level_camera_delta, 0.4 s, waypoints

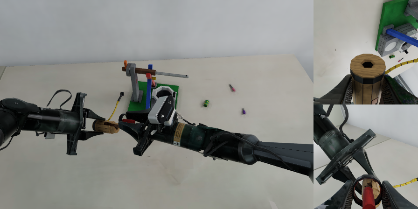R -76 470 272, -92 15 35, 38 23 90, 35. L -170 538 292, 63 72 29, 12 -46 88, 35. Camera 714, 0 83 56, 100 0 0

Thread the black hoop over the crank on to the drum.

R491512502492500477488 L500500500500500500488
